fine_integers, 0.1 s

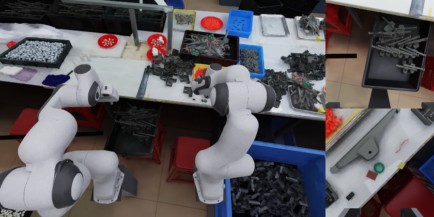R 523 -328 124, 1 1 -100, -80 -60 -1, 36. L 336 310 318, 2 0 -100, 3 -100 0, 78. Camera -183 -32 1155, 50 1 -87, 0 -100 -1
52286,-32789,12438,-28061,13941,-36,3591,33559,31011,31827,-31368,-486,-298,7781

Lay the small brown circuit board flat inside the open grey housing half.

54736,-33140,6984,-26061,17573,67,3598,33559,31010,31826,-31368,-486,-298,7781
